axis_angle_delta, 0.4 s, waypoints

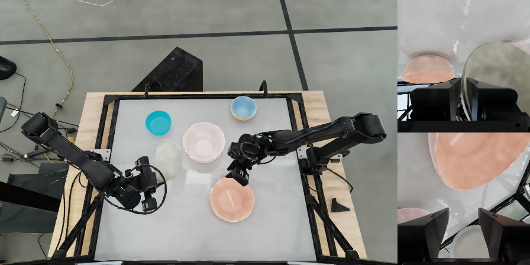R -52 -98 123, -27 64 -72, -83 22 51, 37. L -89 154 142, 25 -73 -63, 96 24 12, 6. Camera -297 5 1016, 42 1 -91, -1 -100 -2

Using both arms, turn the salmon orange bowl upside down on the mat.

right position: 0.3 -2.9 -2.0; rotation: 0.45 -0.76 0.47 20.7; gripper: 3.8
left position: 1.6 -0.9 -0.2; rotation: -0.47 0.32 0.82 28.8; gripper: 0.0
